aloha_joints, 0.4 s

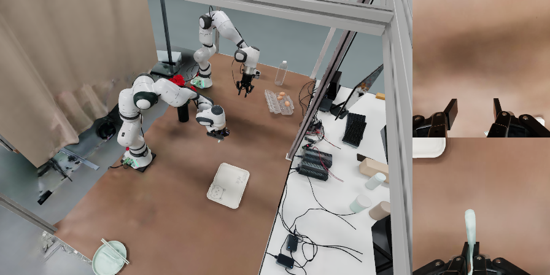R joints 20 12 13 -126 19 146 105, 476 -168 165, 0 28 -96, -100 -5 -2, 9. L joints -13 2 -16 -120 -23 128 -94, 492 194 289, -1 -35 -94, 98 -17 5, 52. Camera 842 -1157 1378, -29 58 -76, 90 44 0
[-0.228, 0.041, -0.277, -2.090, -0.405, 2.241, -1.649, 0.59, 0.346, 0.217, 0.236, -2.200, 0.333, 2.546, 1.825, 0.10]

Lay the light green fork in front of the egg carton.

[-0.333, 0.174, -0.349, -2.178, -0.485, 2.607, -2.004, 0.55, 0.527, 0.497, 0.228, -1.799, 0.165, 2.418, 2.014, 0.00]
